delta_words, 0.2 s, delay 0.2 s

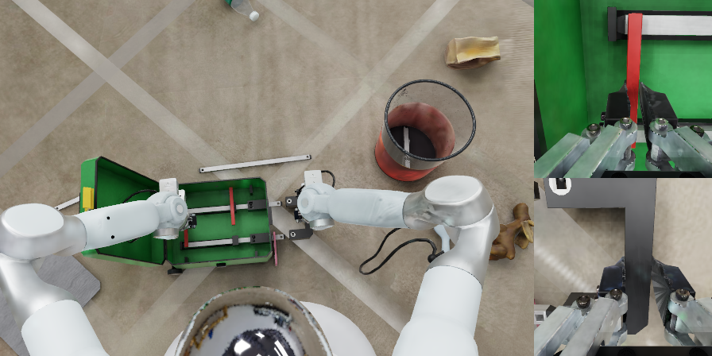R 119 1397 323, -1 99 11, 100 0 9, 19. L -237 1386 296, -1 100 9, 100 0 8, 9. Camera 1425, 0 95 30, 100 0 0

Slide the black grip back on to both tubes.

R left 8 near 2 tipnear 1 close 19 L close 9
